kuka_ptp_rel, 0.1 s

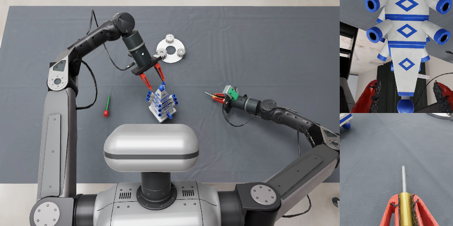R joints 3 121 -83 72 -14 -103, 454 -252 44, 45 78 -44, 86 -50 -1, 11. L joints -40 174 -122 -44 91 -88, 432 8 261, -58 -43 -70, 60 -80 0, 48. Camera 30 -19 1142, 31 -2 -95, -3 -100 1

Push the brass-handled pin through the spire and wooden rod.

R: PTP_REL {A1 0.17, A2 -0.17, A3 0.33, A4 -0.64, A5 0.08, A6 0.79}
R: GRIP(0.0)
L: GRIP(48.4)
